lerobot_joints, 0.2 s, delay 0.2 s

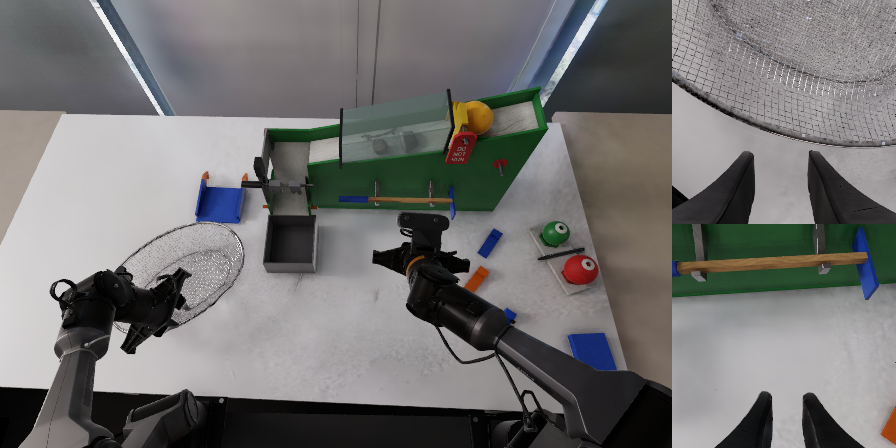R joints 49 86 -55 -43 43 77, 316 -118 171, 63 -5 -78, -6 -100 2, 18. L joints 22 67 -34 -13 58 -31, 180 335 122, 15 -11 -98, 85 -50 18, 32. Camera 3 0 875, 46 5 -89, 6 -100 -2
{"right_j1.pos": 48.7, "right_j2.pos": 86.2, "right_j3.pos": -54.6, "right_j4.pos": -43.4, "right_j5.pos": 43.3, "right_j6.pos": 76.7, "right_grip.pos": 18, "left_j1.pos": 22.1, "left_j2.pos": 66.9, "left_j3.pos": -34.4, "left_j4.pos": -13.4, "left_j5.pos": 57.8, "left_j6.pos": -31.5, "left_grip.pos": 32}

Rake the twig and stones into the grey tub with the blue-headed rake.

{"right_j1.pos": 41.1, "right_j2.pos": 72.1, "right_j3.pos": -45.3, "right_j4.pos": -41.7, "right_j5.pos": 41.3, "right_j6.pos": 67.8, "right_grip.pos": 18, "left_j1.pos": 13.4, "left_j2.pos": 65.9, "left_j3.pos": -36.0, "left_j4.pos": -9.5, "left_j5.pos": 56.4, "left_j6.pos": -28.3, "left_grip.pos": 32}
